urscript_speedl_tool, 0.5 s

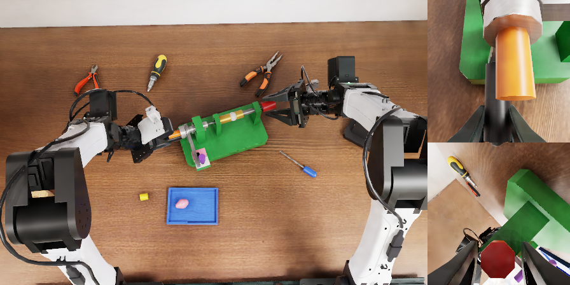R 136 801 408, -89 43 16, 22 70 -68, 38. L -129 844 331, 68 70 23, 31 0 -95, 18. Camera 883, 0 93 36, 100 1 0

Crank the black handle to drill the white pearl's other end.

speedl(in_tool([0.000, 0.000, 0.000, 0.00, 0.00, 0.00]), a=5) # right
rq_move(152) # right
speedl(in_tool([0.030, 0.068, -0.021, 0.03, 0.00, 0.03]), a=5) # left
rq_move(247) # left
